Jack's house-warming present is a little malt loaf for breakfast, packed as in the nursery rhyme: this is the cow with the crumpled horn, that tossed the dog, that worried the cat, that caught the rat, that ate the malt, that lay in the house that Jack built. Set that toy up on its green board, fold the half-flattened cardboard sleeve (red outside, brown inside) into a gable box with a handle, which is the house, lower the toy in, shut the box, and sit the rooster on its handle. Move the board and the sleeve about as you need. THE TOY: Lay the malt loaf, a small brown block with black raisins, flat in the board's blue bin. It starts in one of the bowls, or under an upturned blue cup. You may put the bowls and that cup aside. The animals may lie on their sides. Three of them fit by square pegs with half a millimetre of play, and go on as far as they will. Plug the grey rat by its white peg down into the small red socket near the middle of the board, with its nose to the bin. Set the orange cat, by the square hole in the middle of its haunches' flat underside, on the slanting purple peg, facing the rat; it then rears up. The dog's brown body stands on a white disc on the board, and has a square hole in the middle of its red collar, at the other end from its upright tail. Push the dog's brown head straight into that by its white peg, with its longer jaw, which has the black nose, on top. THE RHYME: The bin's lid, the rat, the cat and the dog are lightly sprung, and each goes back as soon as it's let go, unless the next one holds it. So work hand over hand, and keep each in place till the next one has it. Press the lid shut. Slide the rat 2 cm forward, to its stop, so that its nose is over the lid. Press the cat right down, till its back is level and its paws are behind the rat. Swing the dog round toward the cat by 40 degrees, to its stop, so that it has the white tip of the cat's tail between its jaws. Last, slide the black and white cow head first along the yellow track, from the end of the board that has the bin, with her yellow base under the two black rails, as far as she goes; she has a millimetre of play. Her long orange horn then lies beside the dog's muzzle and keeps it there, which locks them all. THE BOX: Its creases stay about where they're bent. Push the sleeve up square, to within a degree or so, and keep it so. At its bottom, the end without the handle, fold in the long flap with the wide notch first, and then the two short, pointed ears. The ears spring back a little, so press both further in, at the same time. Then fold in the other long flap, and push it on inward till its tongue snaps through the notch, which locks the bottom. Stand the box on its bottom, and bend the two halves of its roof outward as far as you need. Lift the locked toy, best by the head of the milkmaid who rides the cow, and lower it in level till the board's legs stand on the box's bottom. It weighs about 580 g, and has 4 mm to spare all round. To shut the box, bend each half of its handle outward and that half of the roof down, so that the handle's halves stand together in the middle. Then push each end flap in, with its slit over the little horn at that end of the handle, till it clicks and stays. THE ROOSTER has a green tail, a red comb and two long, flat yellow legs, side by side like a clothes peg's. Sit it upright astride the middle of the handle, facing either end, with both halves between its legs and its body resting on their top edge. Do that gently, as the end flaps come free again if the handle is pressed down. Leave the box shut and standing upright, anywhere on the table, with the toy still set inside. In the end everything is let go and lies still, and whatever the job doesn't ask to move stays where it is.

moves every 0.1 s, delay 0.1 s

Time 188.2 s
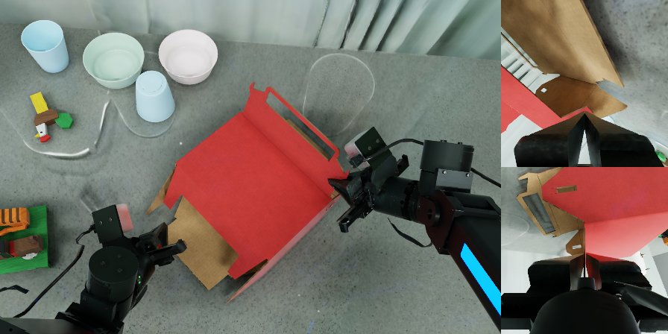C566 R547677320439565544430482431003 L479693307535553577417556499000

L522483488510526529500
L521481487511526528500
L520481487511526528500
L519486492510523524500
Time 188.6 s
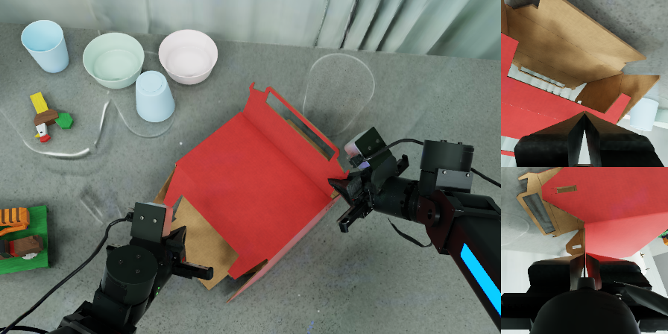C566 R547677320439565544430482431003 L488684304542556572409523534000

L518493497509519520500
L515507507504511512500
L514515515501505506500
L507514511
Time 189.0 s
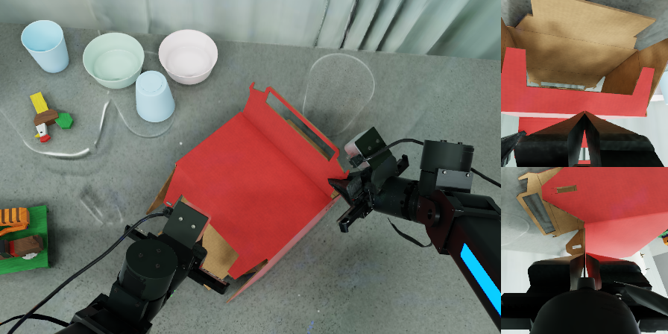C566 R547677320439565544430482431003 L496683305544559568416500554000

L503505505
L501499502
hold
hold
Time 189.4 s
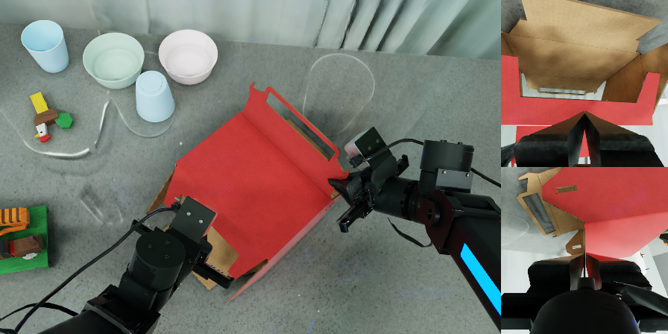C566 R547677320439565544430482431003 L497684306544559568416500555000

hold
L504504504
L507508507
L508508507
L508506506
L507504506
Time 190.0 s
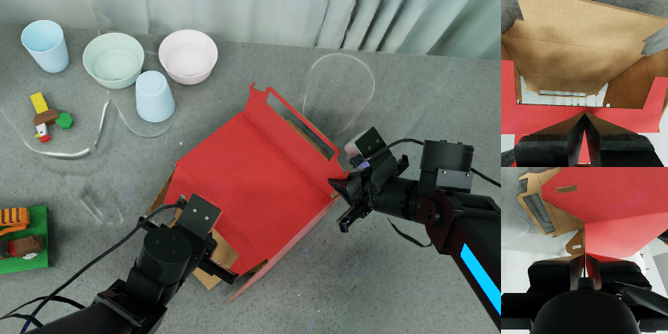C566 R547677320439565545430482431003 L499686309544559567417499555000

L505503504
L505502504
L506501505
L508501505
